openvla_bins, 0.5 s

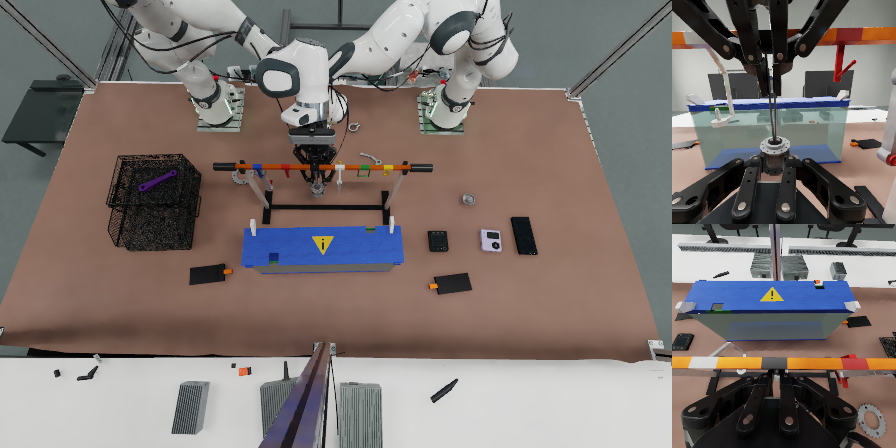R -64 -161 861, 0 77 64, -100 0 0, 13. L -64 -121 957, 0 99 -17, -100 1 4, 29. Camera 1050, 0 -31 -95

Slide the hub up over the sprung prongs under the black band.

128 128 128 128 128 128 0 128 128 127 128 128 128 0
